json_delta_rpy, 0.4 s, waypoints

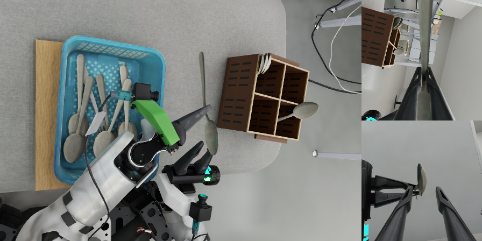R 228 -124 227, 71 -15 69, -10 -99 -11, 30. L 301 -109 234, 47 -88 -4, 19 5 98, 7. Camera 312 193 716, -5 -47 -88, -1 -88 48

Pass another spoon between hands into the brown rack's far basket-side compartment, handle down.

{"right": {"position": {"x": 16.6, "y": -3.7, "z": 17.5}, "rotation": {"roll": 0.3, "pitch": -0.5, "yaw": -0.2}, "grip": 0.00}, "left": {"position": {"x": -0.1, "y": -0.1, "z": 0.2}, "grip": 0.00}}
